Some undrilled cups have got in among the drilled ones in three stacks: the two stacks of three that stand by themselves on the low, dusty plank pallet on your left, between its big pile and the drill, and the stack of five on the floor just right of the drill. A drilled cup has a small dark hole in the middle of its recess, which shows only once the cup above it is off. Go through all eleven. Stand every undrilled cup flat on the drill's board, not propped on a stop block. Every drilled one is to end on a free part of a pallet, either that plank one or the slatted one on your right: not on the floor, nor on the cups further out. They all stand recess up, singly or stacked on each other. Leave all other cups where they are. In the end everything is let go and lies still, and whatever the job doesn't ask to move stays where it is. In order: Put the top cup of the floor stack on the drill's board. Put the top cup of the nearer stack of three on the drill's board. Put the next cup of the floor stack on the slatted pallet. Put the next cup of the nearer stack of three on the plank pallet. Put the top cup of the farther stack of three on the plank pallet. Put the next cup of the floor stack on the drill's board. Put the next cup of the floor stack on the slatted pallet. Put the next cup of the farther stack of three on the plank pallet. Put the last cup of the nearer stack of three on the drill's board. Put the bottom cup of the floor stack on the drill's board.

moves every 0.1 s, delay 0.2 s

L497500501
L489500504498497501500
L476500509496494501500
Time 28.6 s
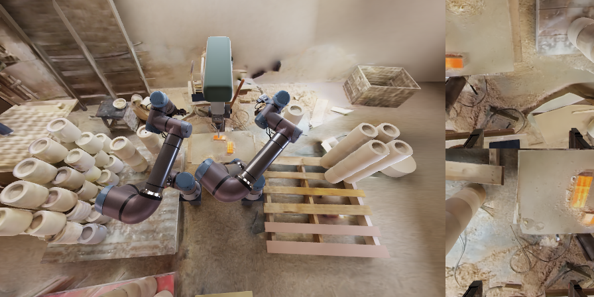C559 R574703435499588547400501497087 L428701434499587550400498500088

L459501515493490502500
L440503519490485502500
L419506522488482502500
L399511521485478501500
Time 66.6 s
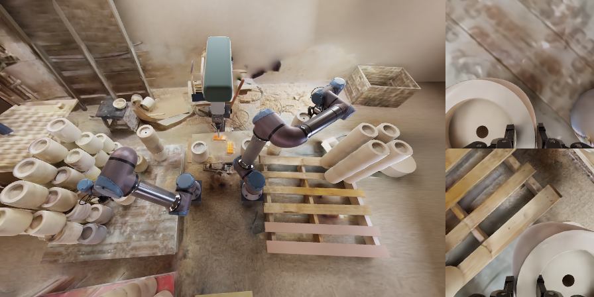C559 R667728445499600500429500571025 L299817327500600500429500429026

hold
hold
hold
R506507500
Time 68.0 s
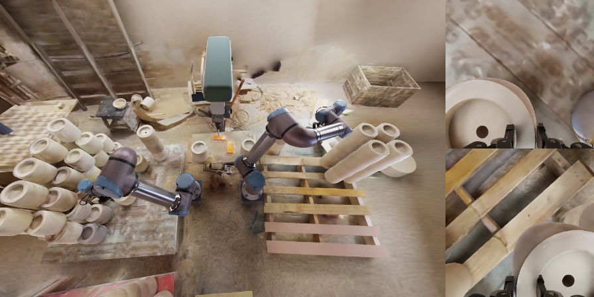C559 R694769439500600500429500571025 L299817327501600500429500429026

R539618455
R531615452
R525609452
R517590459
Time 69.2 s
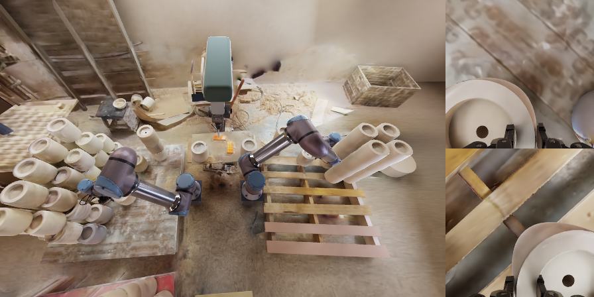C559 R710820418499600500429500571025 L299817327500600500429500429026

R500496501
R500497501
R500496502
R501496502
R501497502
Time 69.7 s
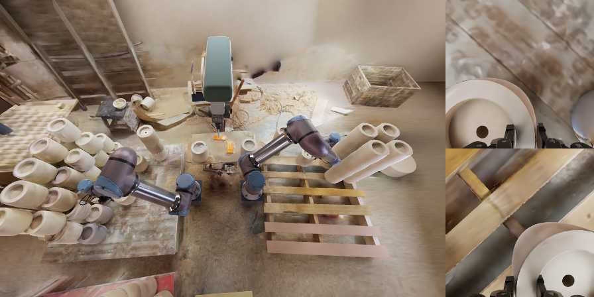C559 R709820418499600500429499571025 L299817327500600500429500429026

R501498501
hold
hold
hold
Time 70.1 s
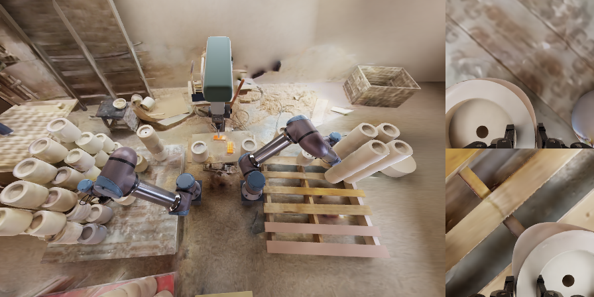C559 R710819419499600500429500571025 L299817327500600500429500429026

hold
R500502503 L504501499
R501504507 L507503498
R501506510 L508505498
R501510511 L508507498
R500510509 L506506498
R500511506 L504507499
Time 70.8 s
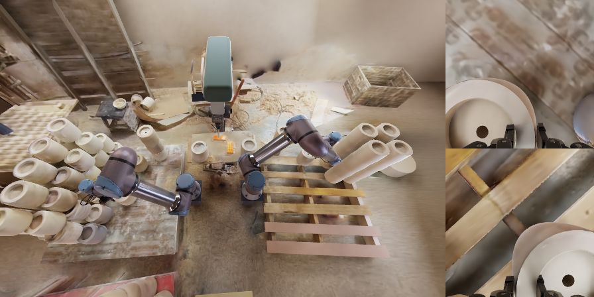C559 R710819420500600500429500571025 L300818327501600500429500429026

R500512503 L503509499
R499510502 L502508500
R499509501 L501508500
R499508500 L501507500
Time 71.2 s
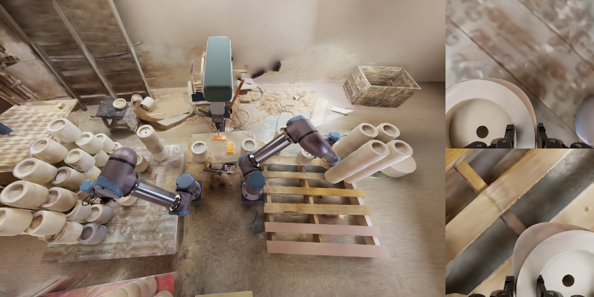C559 R710821422500600500429500571025 L301819326500600500429500429026

R499506500500500500519 L501505500500500500519
R499506500500500500519 L501504500500500500519
R499505500500500500527 L501503500500500500528
R498504500500500501527 L501503500500500500528
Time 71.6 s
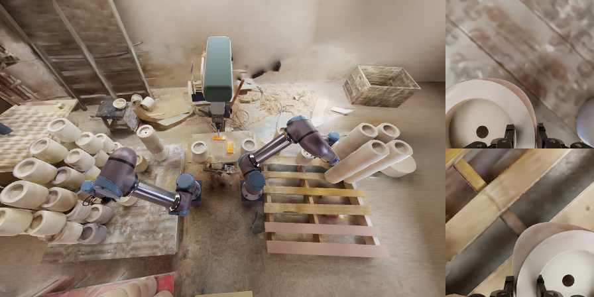C559 R711822422500600500429500571025 L301820326500600500429500429026

R497498499500500501530 L501497500500500500536
R497492499500500501517 L501490500500500500521
R497492499500500501510 L501490500500500500514
R498486499500500501509 L500484500500500500508
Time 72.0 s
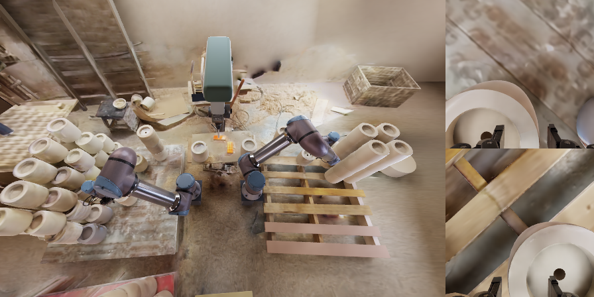C559 R711822422500600500429500571052 L301821326500600500429500429053

R499483500 L500481500500500500505
R499486500 L500484500
R500489500 L499487500
R500493500 L499491500
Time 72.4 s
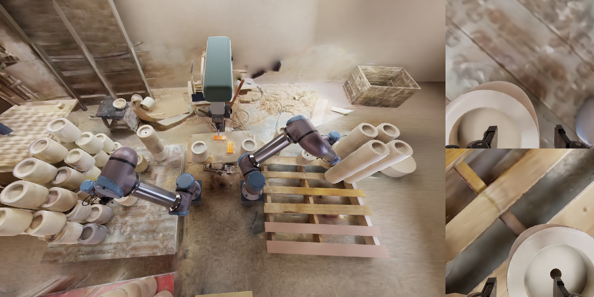C559 R710819422499600500429500571061 L302817326500600500429500429062

R500496500 L499495500
R500498500 L499497500
hold
hold
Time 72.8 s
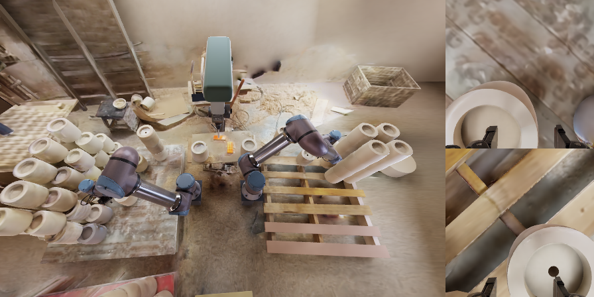C559 R710817422499600500429499571061 L302815326500600500429500429062

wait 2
L498496508
L493483532
L489462568
L489437611
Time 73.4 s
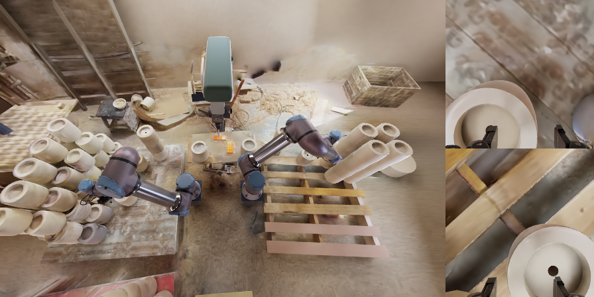C559 R710817422499600500429499571061 L301814327500600500429500429062

L492443599
L501424629
L505441599
L520421628
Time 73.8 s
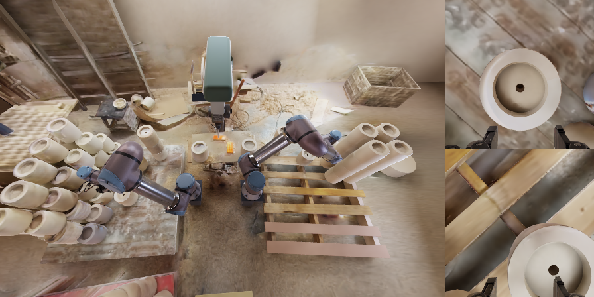C559 R710817422500600500429500571061 L298802350500600500429500429062

L519438599
L538416627
L533434597
L556414619
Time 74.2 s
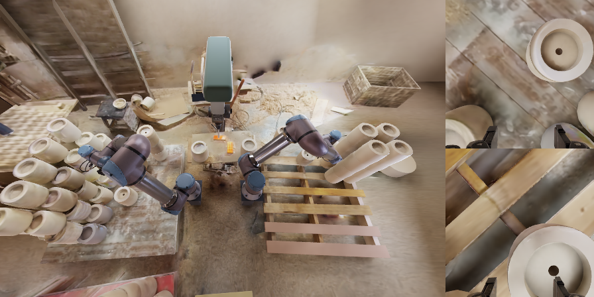C559 R710817422499600500429499571061 L302785377500600500429500429062

L547434590
L569417605
L556436578
L574424585
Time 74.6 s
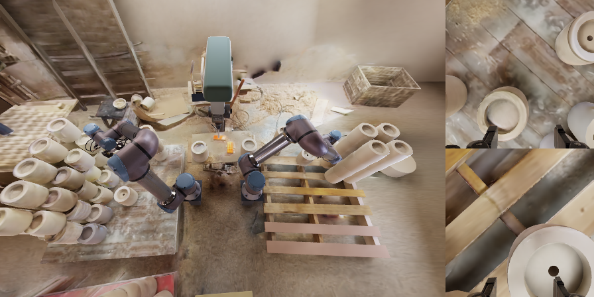C559 R710817422499600500429499571061 L313767402500600500429500429062

L558442562
L570435564
L572437557
L564446547
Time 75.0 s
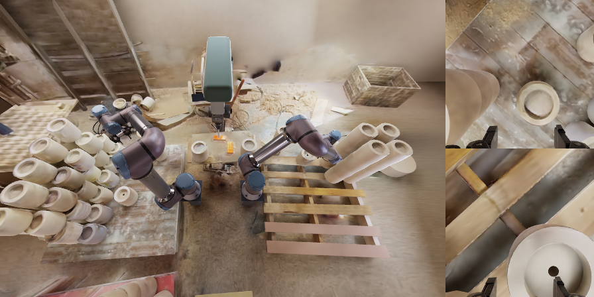C559 R710817422499600500429499571061 L329750421500600500429500429062

L548460532
L530476519
L517487510
L509494505
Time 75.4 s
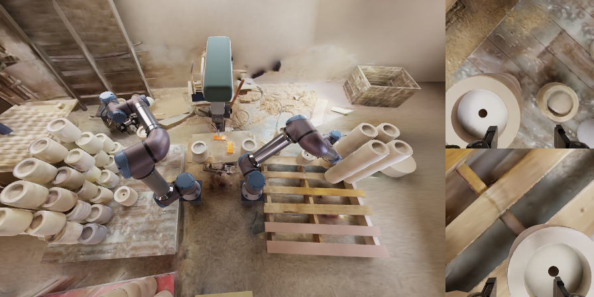C559 R710817422499600500429499571061 L343738431500600500429500429062

L505497502
L503499501
hold
hold
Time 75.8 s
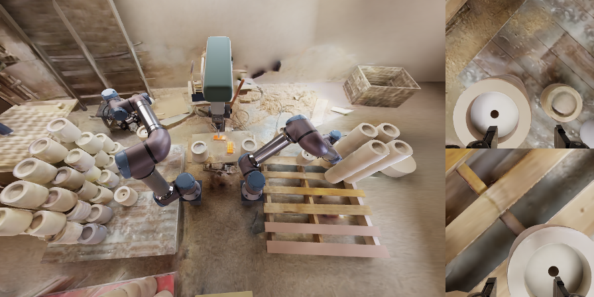C559 R710817422499600500429499571061 L345737432500600500429500429062

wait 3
R490489511
R462461539
R419425572
R424430567
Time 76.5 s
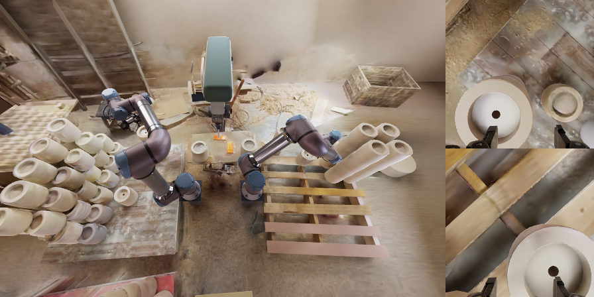C559 R709816423499600500429499571061 L345737432500600500429500429062

R387407582
R410429561
R381415565
R407436547
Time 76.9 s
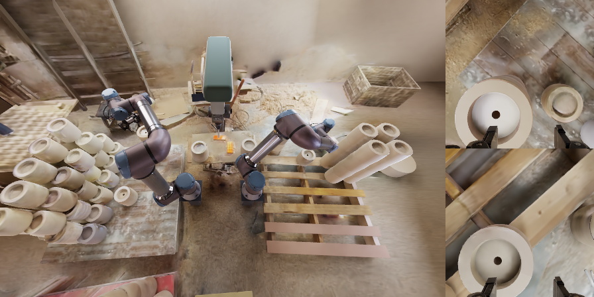C559 R688797441499600500429500571061 L345737432500600500429500429062

R392431545
R404441534
R427457524
R451472514
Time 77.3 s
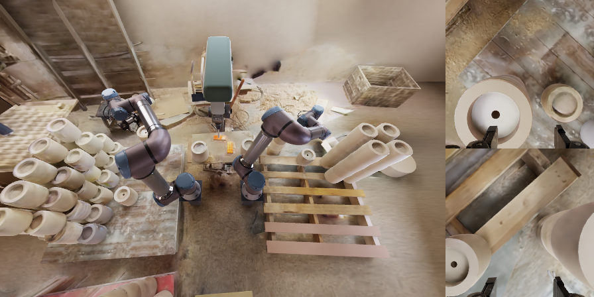C559 R664780454499600500429500571061 L345737432500600500429500429062

R473485507
R486492503
R493496502
R496498501
